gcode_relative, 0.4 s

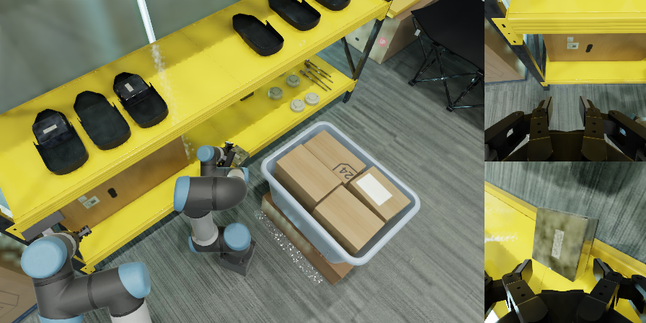R 216 -664 84, -15 -57 -81, 8 81 -58, 76. L 370 72 618, 43 -24 -87, -49 -87 0, 35. Camera -183 142 1503, 19 -48 -86, -93 -38 0

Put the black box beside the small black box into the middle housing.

T1 G91 G1 X-20.0 Y18.7 Z-10.8 A-14.9 B2.9 C0.4 S84.9
T2 G91 G1 X0.0 Y0.0 Z0.0 A0.0 B0.0 C0.0 S35.3
